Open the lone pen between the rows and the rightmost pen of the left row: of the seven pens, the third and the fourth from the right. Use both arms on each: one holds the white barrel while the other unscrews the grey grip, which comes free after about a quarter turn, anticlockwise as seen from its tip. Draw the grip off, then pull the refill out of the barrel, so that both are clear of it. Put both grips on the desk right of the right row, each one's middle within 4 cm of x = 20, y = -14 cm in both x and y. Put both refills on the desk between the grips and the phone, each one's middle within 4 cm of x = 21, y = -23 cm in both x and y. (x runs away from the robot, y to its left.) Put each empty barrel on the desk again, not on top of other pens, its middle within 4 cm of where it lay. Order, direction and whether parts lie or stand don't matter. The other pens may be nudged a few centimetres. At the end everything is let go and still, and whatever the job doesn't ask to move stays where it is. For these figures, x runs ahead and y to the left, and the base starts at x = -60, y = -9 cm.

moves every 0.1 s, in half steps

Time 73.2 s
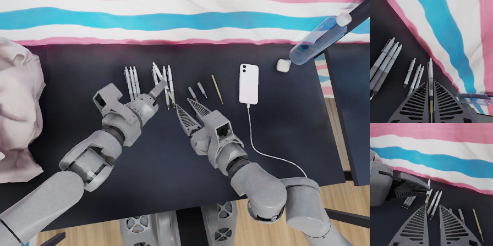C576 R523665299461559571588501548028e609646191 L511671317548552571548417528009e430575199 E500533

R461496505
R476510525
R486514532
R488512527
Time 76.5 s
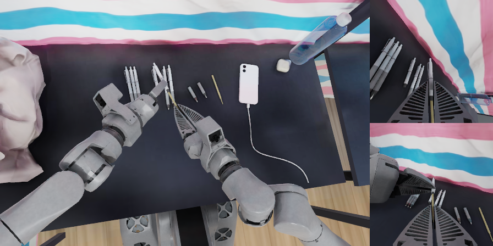C576 R521669298460557572588501548004e611647189 L511671317548552571548417528009e430575199 E500533

R537508438e520514440
R531510446
R545514484496504497496 L489506505496504514491
R564512519496506497496 L479512507490508527491
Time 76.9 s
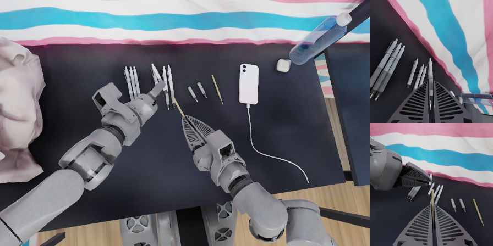C576 R529670291461558572588502547004e615649181 L509673317545557569554421530009e431574200 E500533

R550508521 L489502509493508521491
R548512521498504498496 L491500509493508521491
R557516530496506497496 L483514504490510529491
R547514524496506497496 L491504507493508521491
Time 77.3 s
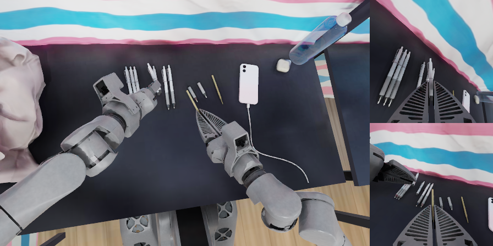C576 R538671296464559572590501544004e620648182 L506675318538568563568433531009e434569204 E500533

R545514526498504498496 L493504507493510523491
R554516535498506498496 L485514506488512531491e527488528
R548510531498506498496 L493506507493508521491e519494521
R544512532498506500496 L496514503491508521491
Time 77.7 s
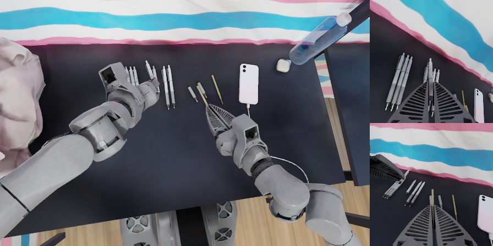C576 R545674301466560572591501542004e622646183 L504676319531576558578445530009e437567208 E500533

R553516541498506500496 L486526498488510529491
R546510534e528486516 L497506508493508521491
R546510534498506498496e526486518 L497510506493510523491
R553518541498506498496 L490520503488512531491
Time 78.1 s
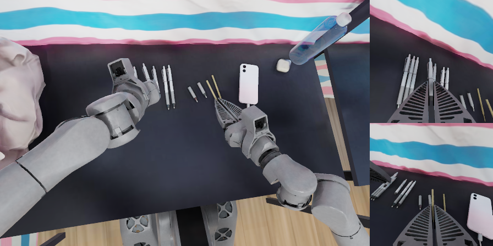C576 R554677307469562572592502539004e627644185 L500681319518585549589464529009e445564215 E500533

R540514532 L497510504493508521491
R544514536500506498496 L501510504493508521491e541500528
R550522545498508498496 L492522501488510529491
R542516536498506500496 L502518500491510521491
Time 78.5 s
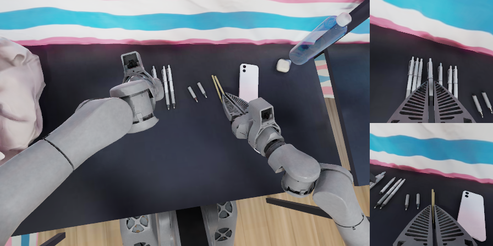C576 R562681314472563572593501536004e629643187 L499684320506590543595482526009e455563221 E500533

R536522533500506500496 L506520499491510523491
R540538536500508498496 L496526499488510531491
R527532524 L506516499491508521491
R511520510 L510516497497504508491
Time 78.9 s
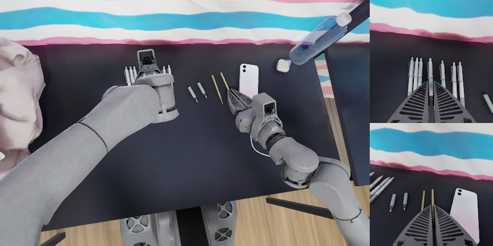C576 R567687319475563573595501532004e630642188 L498687320494592538598497522009e466564226 E500533

R502516502 L503522496e517498506
R502516500 L500520498e517496506
R504516499 L505504507
R504514499 L503502504
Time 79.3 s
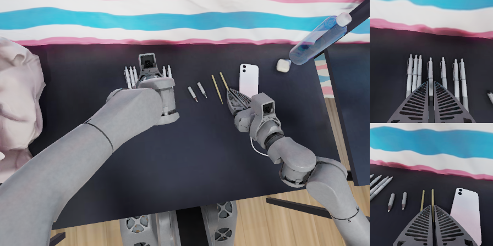C576 R567688319475563574595501532004e630642188 L498691319494592538598498521009e469564227 E500533

R503512496
R503508496498500500514 L502502500500500500514
R502506498498500500510 L502502500500500500509
R502506498498500500508 L500502500500500500508
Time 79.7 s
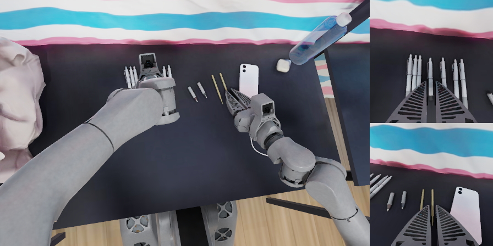C576 R567689319475563573595501532012e630642188 L498691320493592538598498521017e469564227 E500533

R502504498
hold
hold
R502484500 L500484500
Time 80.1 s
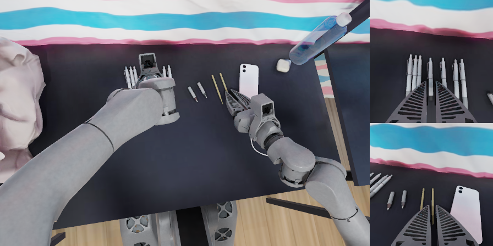C576 R567690319475564573595501532012e630642188 L498691320494592538598498521017e468563226 E500533

R502464500 L500466500
R503436490502500500525 L496440485500500500522
R503424474502500500525 L494424471500500500522e464434479
R505424464502500500538 L490414468502500498534e461428473
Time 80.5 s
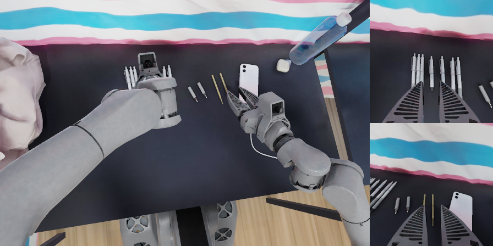C576 R568677316474563573595501532039e630642189 L498681314494593537598498521042e464556224 E500533

R503430460500500498527 L488410472502500500524
R503460474500500498515 L492440485502498500513
R499486492 L494474499
L500492502
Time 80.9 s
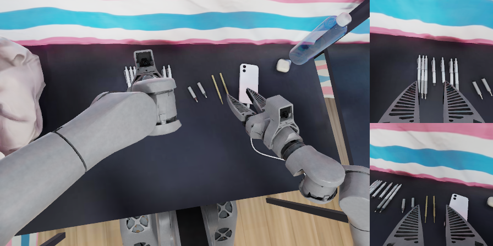C576 R568670312475563573595501532058e630642189 L497672312494592538598498521059e460549221 E500533

L500496502
L500496502
L500496502
L500496502
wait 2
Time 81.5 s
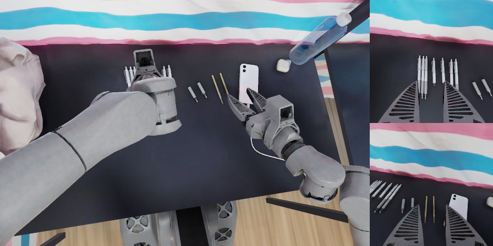C576 R568670312475563573595501532058e629642189 L497672312494592538598498522059e460549221 E500533

hold
hold
hold
hold
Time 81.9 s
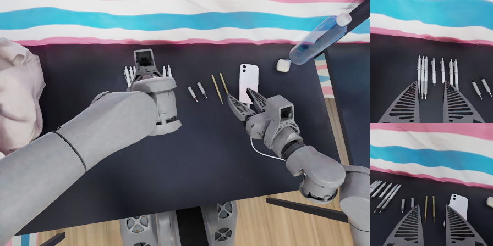C576 R568670312475563573595501532058e629642189 L497672312494592538598498522059e460549221 E500533

hold
hold
hold
hold
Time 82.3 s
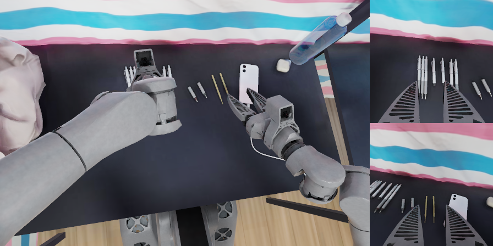C576 R568670312475563573595501532058e630642189 L497672312494592538598498522059e460549221 E500533

hold
hold
hold
hold
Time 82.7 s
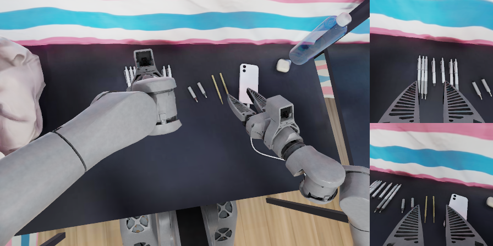C576 R568670312475563573595501532058e630642189 L497672312494592538598498522059e460549221 E500533

done
